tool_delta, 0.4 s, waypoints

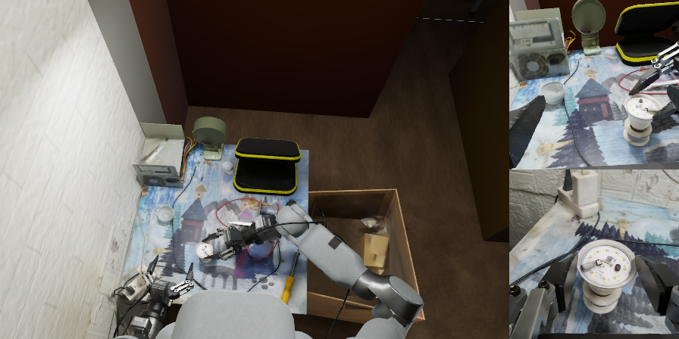R -128 1216 356, -88 45 -14, -19 -6 98, 55. L -206 1143 307, 20 26 95, 98 -3 -20, 100. Camera 1295, 2 88 47, 100 -2 0

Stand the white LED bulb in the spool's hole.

R497499501500499500483
